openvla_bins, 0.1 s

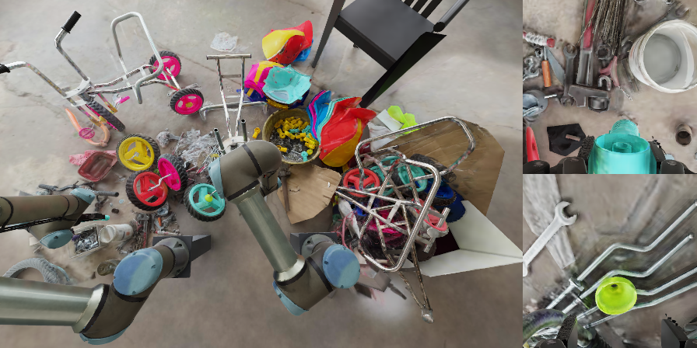R -200 30 1184, -33 -3 94, -14 99 -2, 64. L -853 229 969, 5 22 97, -99 16 1, 42. Camera 1290, 1 -23 -97

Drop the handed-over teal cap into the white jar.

128 129 128 128 128 128 188 119 135 130 128 126 128 4
